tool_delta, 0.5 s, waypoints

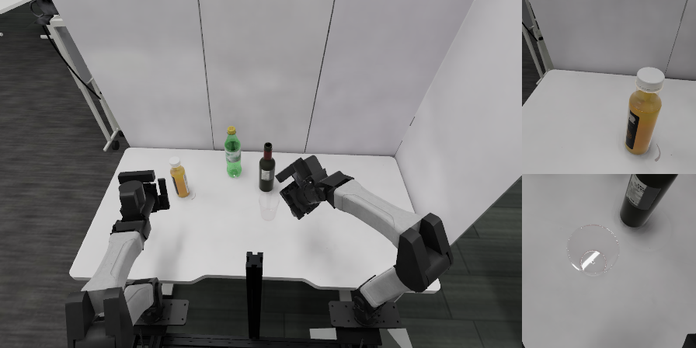R 137 808 561, -30 83 47, 75 -9 65, 45. L -333 801 605, -10 36 93, 99 0 11, 71. Camera 968, 1 75 66, 100 -2 0

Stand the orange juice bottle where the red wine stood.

R500500500500500500502 L497497499502500500501
